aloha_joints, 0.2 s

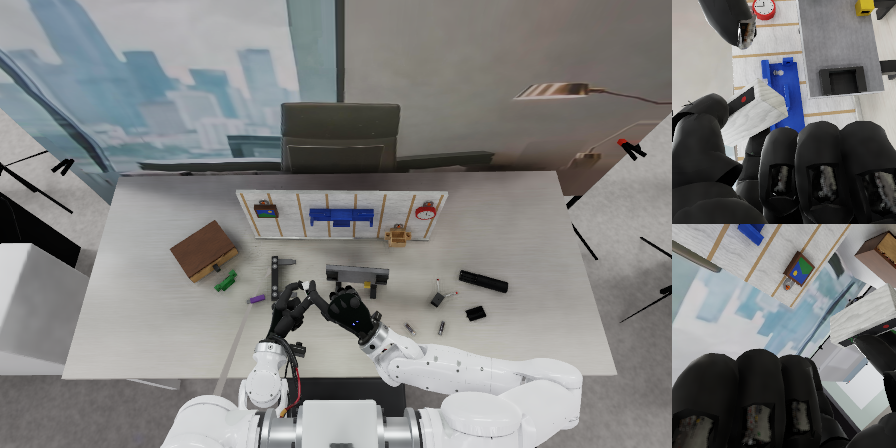R joints -67 -38 7 -123 -95 41 -12, 324 30 257, 55 59 -59, -52 -31 -80, 67, tips -43 -105 199, -31 -192 202, -19 -118 105, -9 -115 98, 5 -116 88. L joints 138 -100 -86 -126 17 -4 -8, 334 76 229, 52 -78 35, 78 26 -57, 26, tips -19 136 200, -13 167 192, -13 122 113, 1 121 103, 13 122 90. Camera 22 -5 1233, 45 1 -89, -2 -100 -2
[2.412, -1.747, -1.496, -2.198, 0.294, -0.078, -0.148, 0.29, -0.019, 0.136, 0.200, -0.013, 0.167, 0.192, -0.013, 0.122, 0.113, 0.001, 0.121, 0.103, 0.013, 0.122, 0.090, -1.171, -0.670, 0.122, -2.146, -1.650, 0.714, -0.217, 0.69, -0.043, -0.105, 0.199, -0.031, -0.192, 0.202, -0.019, -0.118, 0.105, -0.009, -0.115, 0.098, 0.005, -0.116, 0.088]

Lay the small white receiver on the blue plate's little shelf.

[2.393, -1.744, -1.467, -2.176, 0.282, -0.079, -0.113, 0.00, -0.019, 0.137, 0.200, -0.013, 0.167, 0.192, -0.013, 0.122, 0.113, 0.001, 0.121, 0.103, 0.013, 0.122, 0.090, -1.172, -0.670, 0.123, -2.147, -1.651, 0.713, -0.217, 0.72, -0.043, -0.105, 0.199, -0.030, -0.191, 0.202, -0.019, -0.118, 0.105, -0.009, -0.115, 0.098, 0.005, -0.116, 0.088]
